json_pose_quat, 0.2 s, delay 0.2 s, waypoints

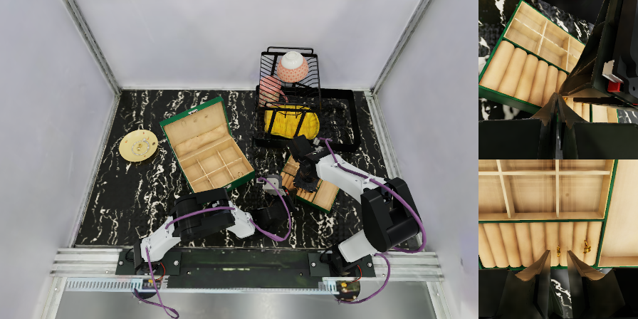R 253 -207 41, 29 -17 -94, -47 -88 1, 19. L 243 -175 39, 88 -46 -15, -30 -76 57, 0. Camera -164 4 951, 50 2 -86, 1 -100 -1
{"right": {"position": [0.253, -0.207, 0.041], "rotation": [0.046, 0.956, -0.238, 0.163], "gripper": 0.019}, "left": {"position": [0.243, -0.175, 0.039], "rotation": [0.340, 0.757, 0.054, 0.555], "gripper": 0.000}}

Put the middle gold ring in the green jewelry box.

{"right": {"position": [0.253, -0.207, 0.029], "rotation": [0.045, 0.957, -0.238, 0.163], "gripper": 0.020}, "left": {"position": [0.243, -0.173, 0.035], "rotation": [0.330, 0.762, 0.046, 0.555]}}
